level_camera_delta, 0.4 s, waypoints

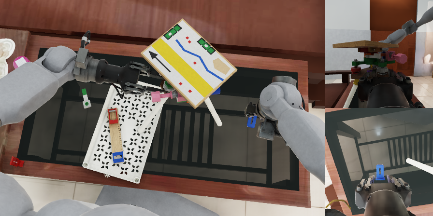R 303 1144 315, 4 99 15, -97 0 24, 41. L 10 930 345, 98 2 -21, -21 -2 -98, 34. Camera 1193, 0 96 29, 100 0 0

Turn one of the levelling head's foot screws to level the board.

R500500500500500500501 L498500493501473500466
